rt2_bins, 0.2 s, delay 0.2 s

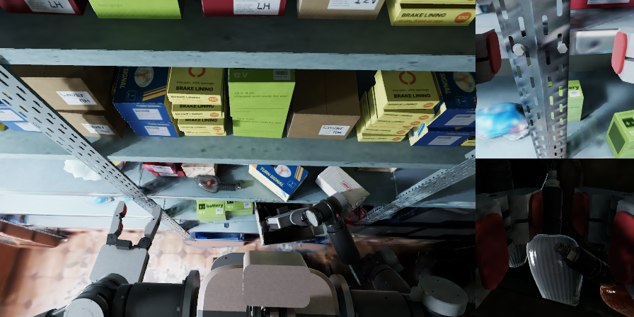R 332 -75 42, 18 21 -96, 31 -94 -15, 36. L 289 408 365, 95 -6 -30, -8 -100 -5, 106. Camera 44 54 1397, 39 3 -92, 3 -100 -1

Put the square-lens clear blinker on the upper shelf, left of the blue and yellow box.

0 128 127 126 127 129 126 170 128 128 128 128 128 128 0
